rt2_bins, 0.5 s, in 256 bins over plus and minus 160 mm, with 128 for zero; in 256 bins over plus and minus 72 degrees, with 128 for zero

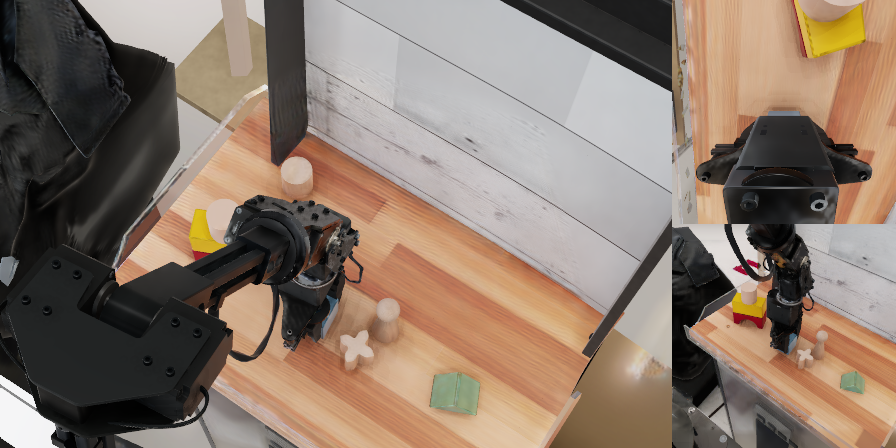R 270 16 22, -1 -1 -100, 99 11 -1, 30. Camera 13 -169 869, 36 23 -90, 54 -84 0

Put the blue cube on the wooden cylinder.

0 127 143 183 129 128 111 164
